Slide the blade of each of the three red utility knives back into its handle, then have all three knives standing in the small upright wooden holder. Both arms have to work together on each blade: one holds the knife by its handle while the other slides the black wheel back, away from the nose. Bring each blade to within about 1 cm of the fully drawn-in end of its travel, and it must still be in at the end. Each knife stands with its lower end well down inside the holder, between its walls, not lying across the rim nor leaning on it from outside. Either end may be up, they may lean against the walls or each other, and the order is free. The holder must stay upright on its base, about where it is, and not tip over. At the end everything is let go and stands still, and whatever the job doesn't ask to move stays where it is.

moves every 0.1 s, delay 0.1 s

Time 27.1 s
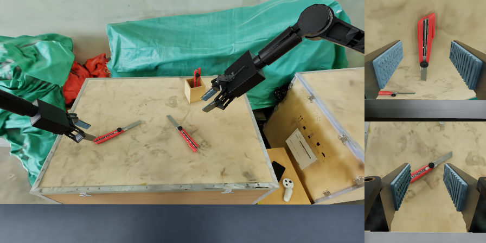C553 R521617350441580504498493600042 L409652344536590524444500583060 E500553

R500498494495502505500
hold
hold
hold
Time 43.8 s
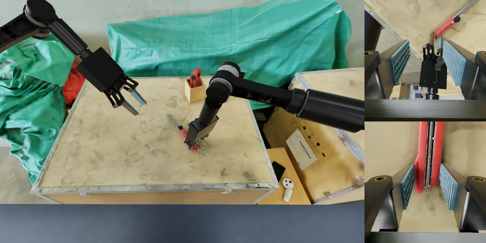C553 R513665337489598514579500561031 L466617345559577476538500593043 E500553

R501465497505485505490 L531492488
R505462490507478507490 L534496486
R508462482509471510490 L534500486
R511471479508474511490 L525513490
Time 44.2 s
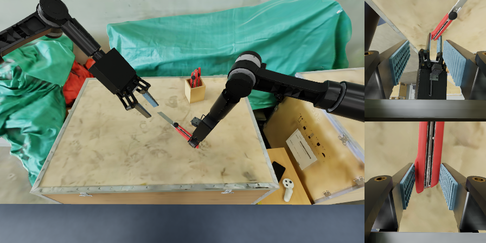C553 R514651333476595517558500582031 L478615341559577476538500593043 E500553

R512480478506478510490 L516525494499500500500
R508489485503487506490 L509524496
R505495494500496502490 L504518498
R502498498 L501509500
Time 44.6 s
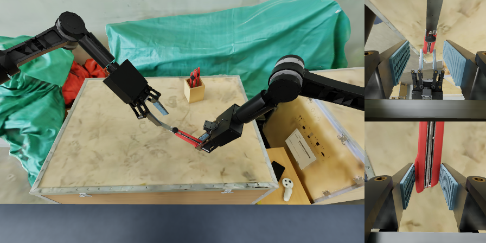C553 R517644325460590516533498594031 L484623338559577475538501593043 E500553

L500502500
hold
hold
L502502500
L504504500501500499500
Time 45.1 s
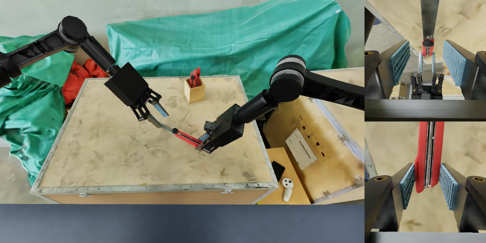C553 R517643325460590515532498595031 L485625338559577475538501593043 E500553

L507507498501500499481
L508509497500500499481
L510510497500500499472
L512510496500500499488
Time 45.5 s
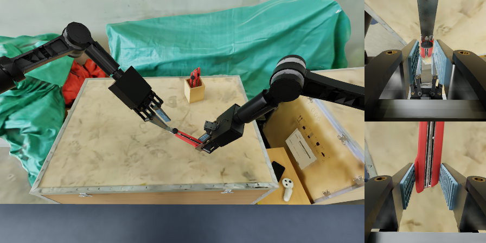C553 R517643325460590515532498595031 L488628337560576476537500593017 E500553

L513510495500500500487
L514510495
L518508493
L520507492
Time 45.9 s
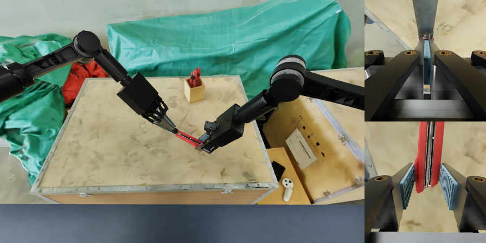C553 R518644325460590515532498595031 L494632335561576476537499593000 E500553

L522506491
L523506490
L524507490
L524507491
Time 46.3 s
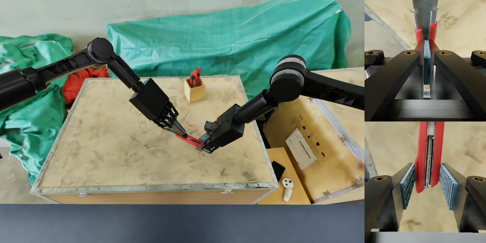C553 R518644325460591515532498595031 L503635332561576476537499593000 E500553

L523506491
L522506491
L518505492
L514504494
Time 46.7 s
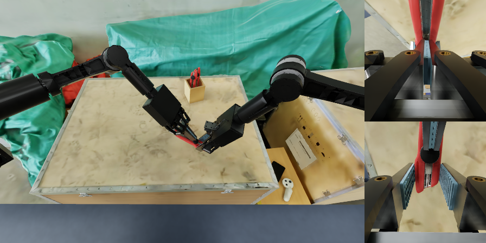C553 R518644325460591515532498595031 L513637327560576476538499593000 E500553

L509502496
L506501497
L503501499
hold
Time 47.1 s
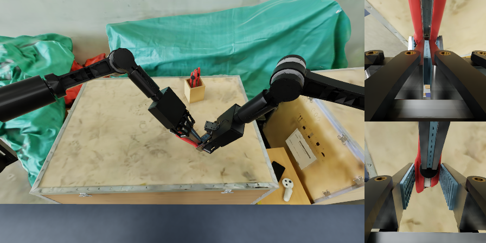C553 R518644325460591515532498595031 L516638326560576476538499593000 E500553

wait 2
L498497500
L495495502
R500498503502499499490 L488486505501498499514
R501497505504497498490 L482477507502497498506
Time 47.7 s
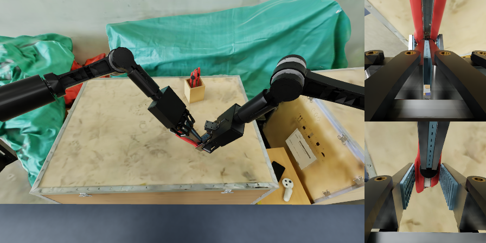C553 R518643326460590516532498595031 L515636326561576476537499593000 E500553

R502490515511491494490 L474471515504494498511
R503484524517486490490 L469468522506491497506
R504478530521482486490 L464471531507490496516
R505475535524479483490 L461476537507489496513
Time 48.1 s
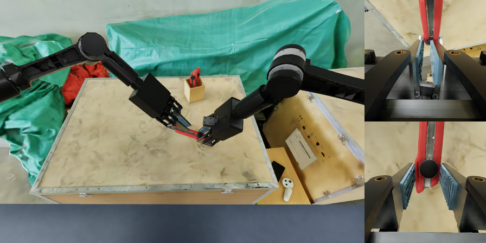C553 R519638333467590527514476596031 L504624334566574487528491596012 E500553

R504473537524479482490 L459480541508488496519
R504473537524479482490 L458482543508488496513
R504473537524479480490 L458482543508489496520
R505474536523480479490 L458482543509489496514
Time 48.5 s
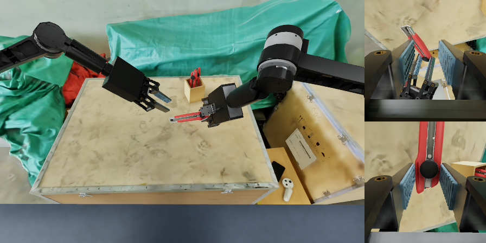C553 R521627349479584551473445579031 L486615351570570508510479597033 E500553

R504474536522481479490 L458483543509489496519
R504473536522482478490 L459483542508489496513
R504473536522483477490 L467487533506491497515
R504474536522484477490 L474490526505493498509
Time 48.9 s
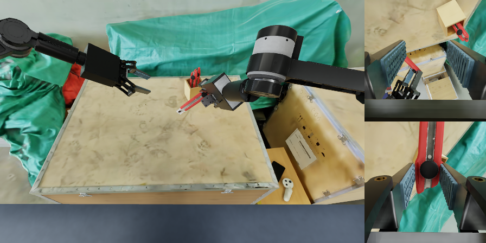C553 R523615366487568573433440544031 L469608369572564528494467594054 E500553

R504475536522485476490 L485494515503496499506
R504475536521486475490 L494497506
R502481537521487475490 L499499502
R500487538522488475490
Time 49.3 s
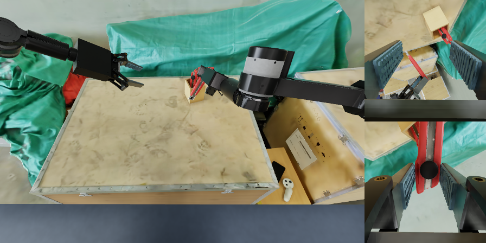C553 R525602384490541591405468504031 L464606375571562534488463592059 E500553

R497497538520490476490
R496504539518492477490
R495508533513494484490
R495512527509496490490
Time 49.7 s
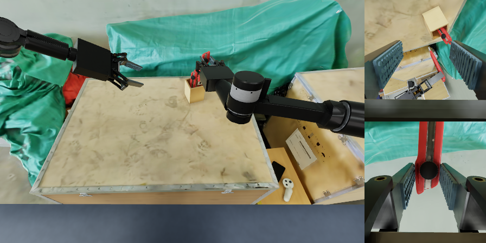C553 R523602400488520597401501487031 L464606375571562534488463592059 E500553

R497510518504498495490
R499508510
R499503505
hold
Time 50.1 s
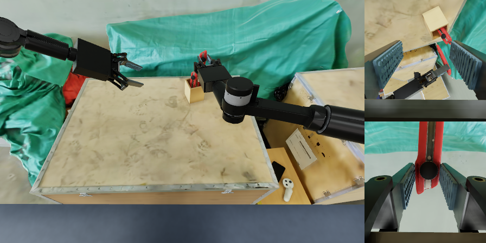C553 R523605405487517598401506485031 L464606375571562534488463592059 E500553

hold
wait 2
R496501500501501501490
R492502501
R488506500501500501490
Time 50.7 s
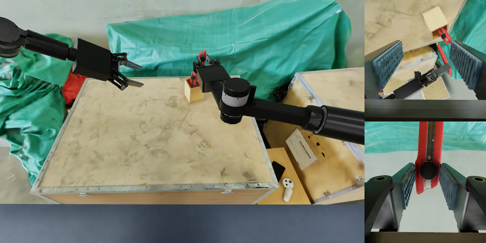C553 R521606406487516598401506486031 L464606375571562534488463592059 E500553

R486509501502501502490
R489516500
R493522499
R497526500
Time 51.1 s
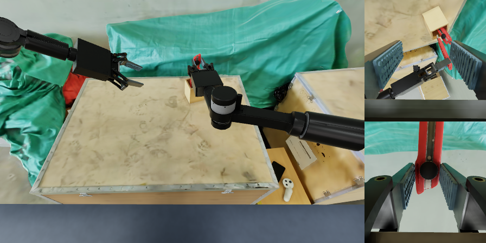C553 R517611406488514598401504487031 L464606375571562534488463592059 E500553

R499528500
R500530500
R499530499
R499529499
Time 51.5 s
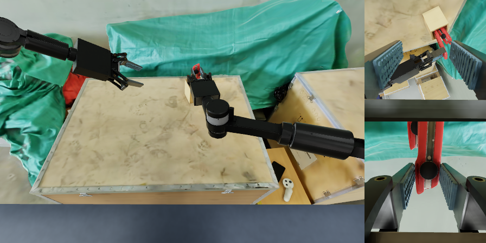C553 R517623406488514598401504487031 L464606375571562534488463592059 E500553

R499528500
R499523499
R499517499
R499510500
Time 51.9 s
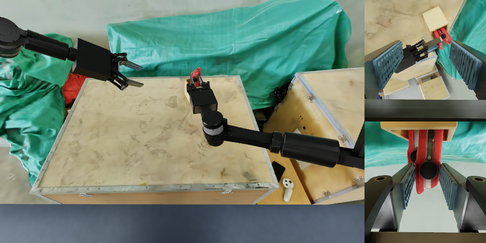C553 R516633406488514598401504487031 L464606375571562534488463592059 E500553

R500506500
R500503499500500500514
R500501500500500500514
R500500500500500500513
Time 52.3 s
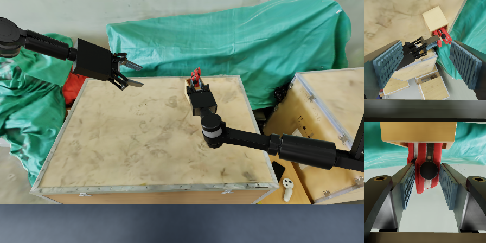C553 R516636406488514598401504487034 L464606375571562534488463592059 E500553

R500500500500500500506
hold
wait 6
R501499494
R501498489
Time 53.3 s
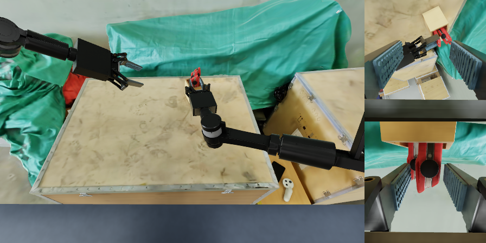C553 R516635405487514598401504487042 L464606375571562534488463592059 E500553

R503495478
R505492469
R506488463
R507483459
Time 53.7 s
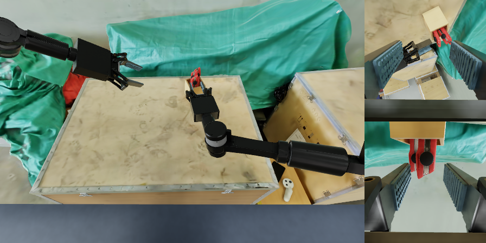C553 R517632395487514598401504487042 L464606375571562534488463592059 E500553

R507482460500500500507
R506483463500500500507
R504487473500500500507
R503492482
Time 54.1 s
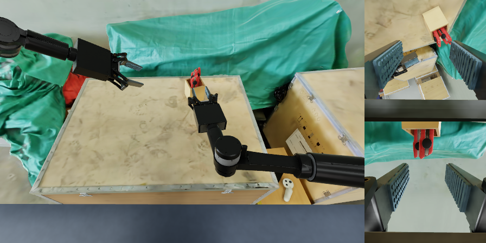C553 R519624378487514598401504487046 L464606375571562534488463592059 E500553

R502497492
hold
hold
hold
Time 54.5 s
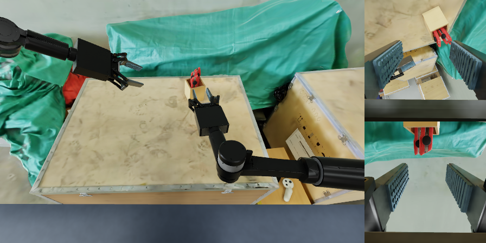C553 R519623375487514598401504486048 L464606375571562534488463592059 E500553

hold
hold
hold
hold
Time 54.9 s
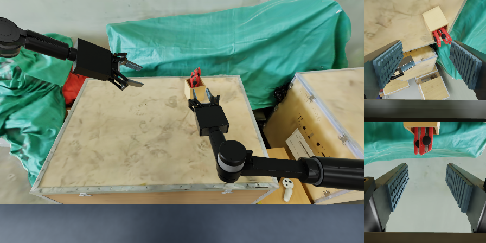C553 R519623375487514598401504486048 L464606375571562534488463592059 E500553

hold
hold
hold
hold
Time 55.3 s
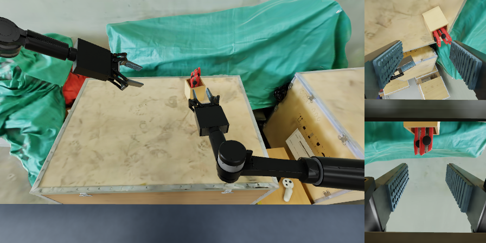C553 R519623375487514598401504487048 L464606375571562534488463592059 E500553

hold
hold
hold
hold
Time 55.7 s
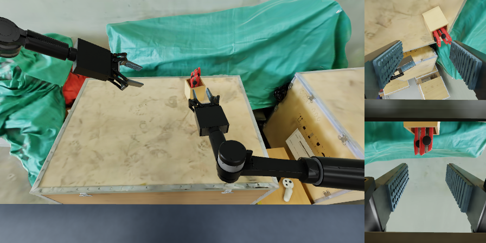C553 R519623375487514598401504487048 L464606375571562534488463592059 E500553

done
